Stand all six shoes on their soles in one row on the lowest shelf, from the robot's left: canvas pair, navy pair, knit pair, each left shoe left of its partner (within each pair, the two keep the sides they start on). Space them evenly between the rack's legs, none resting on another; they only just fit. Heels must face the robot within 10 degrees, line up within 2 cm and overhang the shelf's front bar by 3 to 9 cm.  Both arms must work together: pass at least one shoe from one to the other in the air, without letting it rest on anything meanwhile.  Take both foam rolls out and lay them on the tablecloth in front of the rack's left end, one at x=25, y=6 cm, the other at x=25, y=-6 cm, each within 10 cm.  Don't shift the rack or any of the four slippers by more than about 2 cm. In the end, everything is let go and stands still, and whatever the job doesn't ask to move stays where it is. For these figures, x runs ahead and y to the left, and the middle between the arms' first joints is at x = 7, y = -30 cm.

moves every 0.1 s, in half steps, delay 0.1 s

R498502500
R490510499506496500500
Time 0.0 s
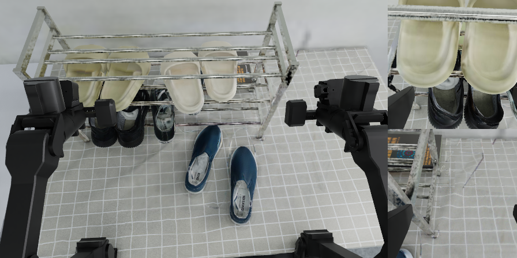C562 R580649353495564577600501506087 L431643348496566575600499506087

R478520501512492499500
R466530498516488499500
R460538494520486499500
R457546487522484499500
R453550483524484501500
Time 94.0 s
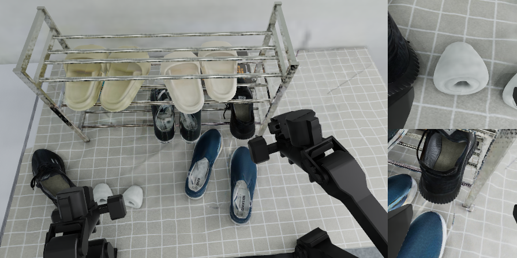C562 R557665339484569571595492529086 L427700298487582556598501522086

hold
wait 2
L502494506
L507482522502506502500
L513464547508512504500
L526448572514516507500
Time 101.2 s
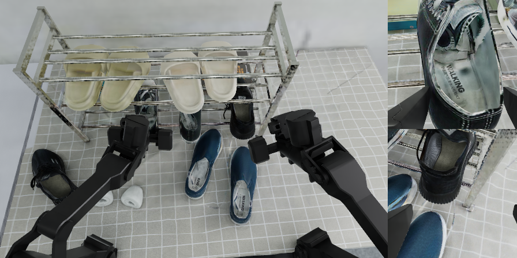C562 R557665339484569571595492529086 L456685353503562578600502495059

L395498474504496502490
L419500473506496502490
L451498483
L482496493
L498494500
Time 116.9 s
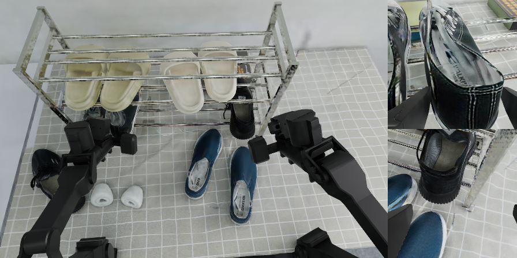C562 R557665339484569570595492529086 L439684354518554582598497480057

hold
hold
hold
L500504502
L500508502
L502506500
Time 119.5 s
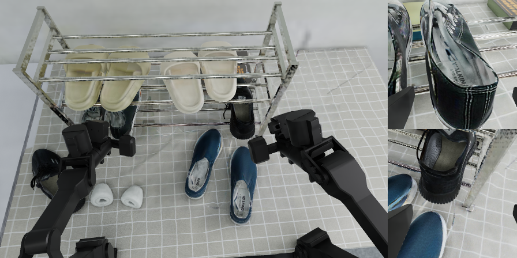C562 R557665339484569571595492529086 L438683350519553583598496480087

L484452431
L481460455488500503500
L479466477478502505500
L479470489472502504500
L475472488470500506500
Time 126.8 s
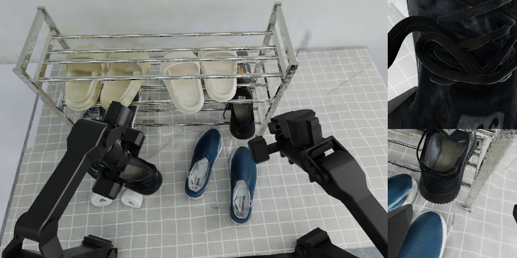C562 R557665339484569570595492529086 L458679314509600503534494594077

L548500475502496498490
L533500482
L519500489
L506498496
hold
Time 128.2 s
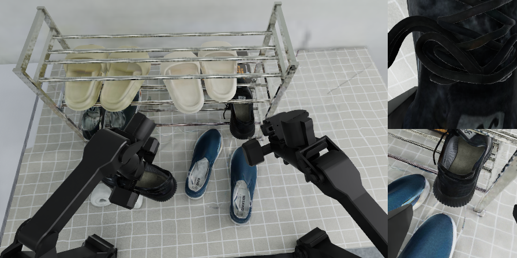C562 R542666338467568566587494549086 L466679310510599504532493594077

R281518415511396513500
R289516381511394515500
R320514363511402517500
R367510372511420515500
R425508413508450508500
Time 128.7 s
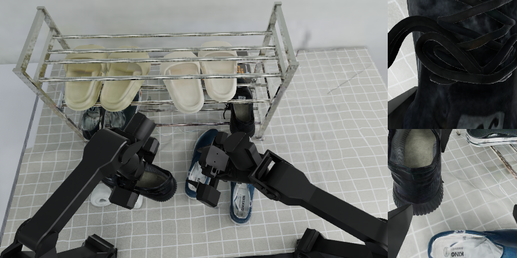C562 R495670310419555520521495598086 L466679310510599504532493594077

R472502464504480504500
R496502496
hold
hold
hold
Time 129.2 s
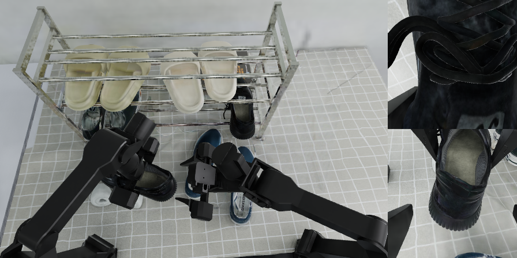C562 R491671306417554514513493599086 L466679310510599504532493594077

hold
R484510505
R447532513498502504500
R421550519498502506500
R433550514498502506500
R468524506
R492506500
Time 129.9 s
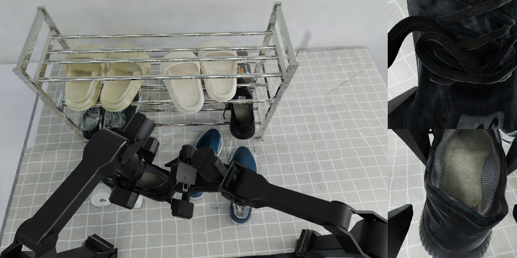C562 R479680309415551515514495599086 L466679310510599504532493594077

hold
hold
hold
R500500500500500500460
R500498500500500500460
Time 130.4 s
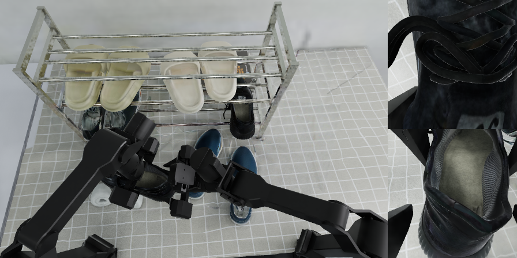C562 R479680309415551515514495599071 L466679310510599504532493594077

R500500500500500500460
R500500500500500500460
R500500500500500500460
R500500500500500500460
hold
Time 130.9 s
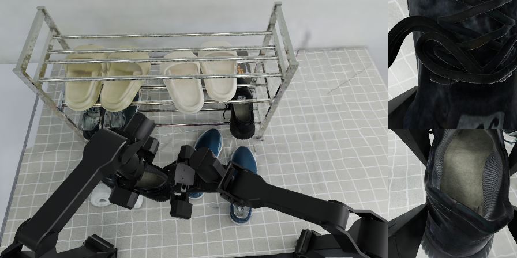C562 R479680308415551515514495599061 L466679310510599504532493594077

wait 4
L500502500498500498514
L500500500500500498510
L500500498500500500510
hold
R498496500 L498476498502500498500
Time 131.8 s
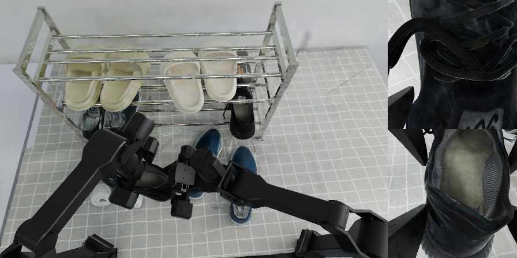C562 R479680308416552515514495599061 L466679310510599505532492594086

L494452498504500496500
L494438498506500496500
L494438498506500496500
L482452495514510501500
L470466492520522505500
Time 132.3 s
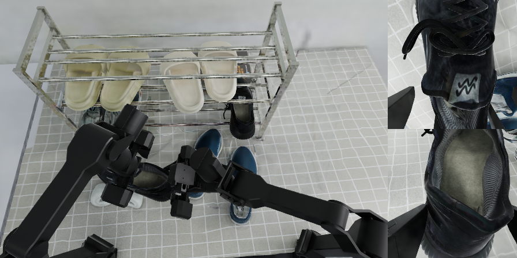C562 R479680309416552515515495599061 L464666310513599511533485593086

L464472492522528507500
L464472494521528509500
L464474494523526509500
L464474492523528509500
L464472492522528507500
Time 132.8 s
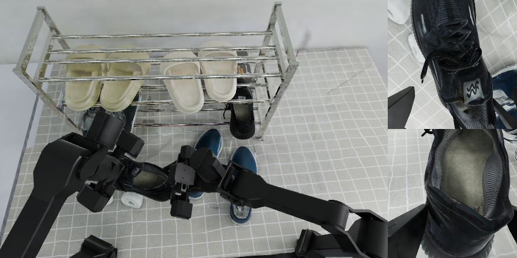C562 R479680309416552515515495599061 L455659308511596527556471578086

L464474492522528507500
L464472494523526509500
L466472494523526509500
L480482495514516505500
L494496498504506502500
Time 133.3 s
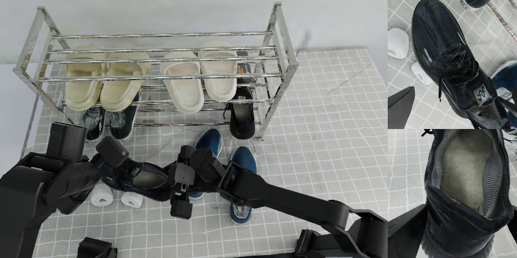C562 R479680309416552515515495599061 L446653306512590541574464557086

hold
hold
hold
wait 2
R500500500498502502490
R504500502493510510490
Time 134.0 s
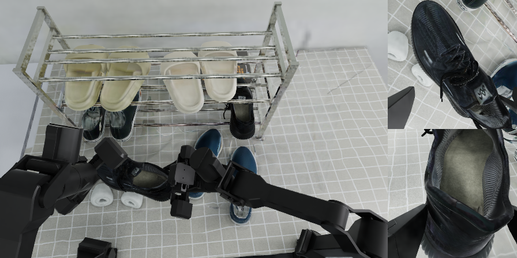C562 R479680309416551515515496599061 L447653306513590541573464557086

R512502503487518517490
R520500503482524525490
R524498501478526531490
R528496500478526533490
R532496500478524533490
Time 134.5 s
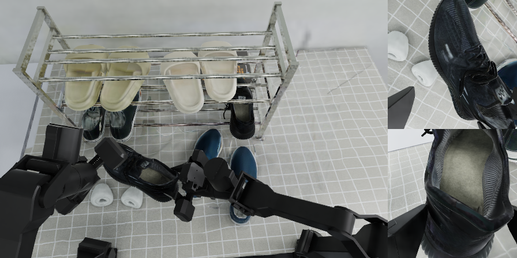C562 R484680309410535526533516593061 L447653306512590541573464557086

R528496496482518527490
R518496499489510517490
R508498500496504508490
hold
hold
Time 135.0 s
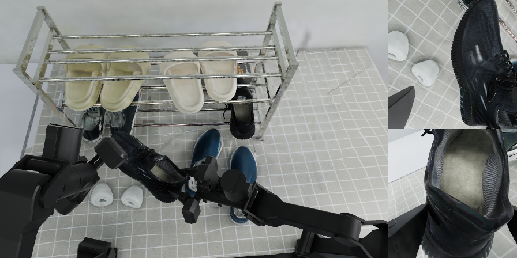C562 R487679309409525532538528588061 L447653306512590541573464558086

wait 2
R503502514498506496490
R509506551497520490490
R524510600495540482490
R548518637492556473490
R573516655490566469490
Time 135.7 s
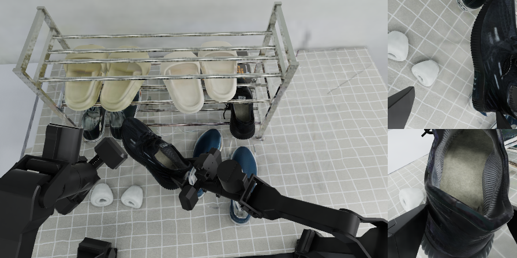C562 R492681325422537551561525576061 L447653306512590541573464557086

R595514654490570467490
R608510639492568465490
R609506613492560467490
R595500582493546476490
R563498548497528484490
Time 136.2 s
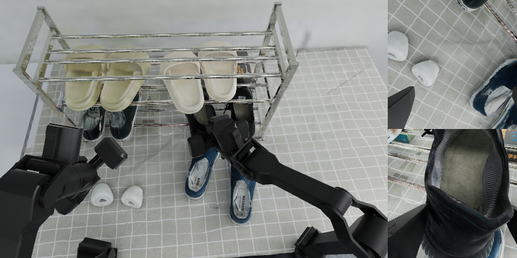C562 R517683356471557577595506532061 L447653306512590541573464557086

R525500518498512494490
R504500502
hold
hold
hold
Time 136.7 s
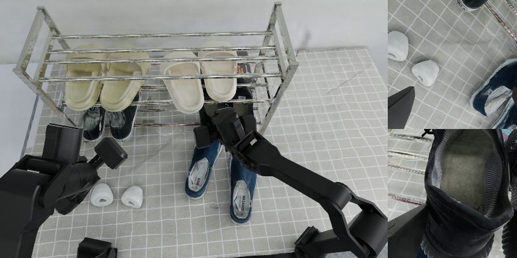C562 R520683359476558578596504527061 L447653306512590541573464558086

R500504500
R500506502
R500510502
R500508500
R500510500
R500506500
R500506500
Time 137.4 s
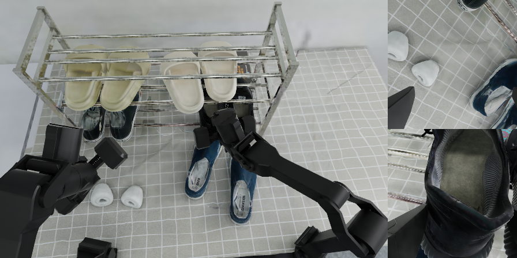C562 R520685359476558578596504527061 L447653306512590541573464558086

R500510498
R502510500
R502512500
R500514498
R500512498
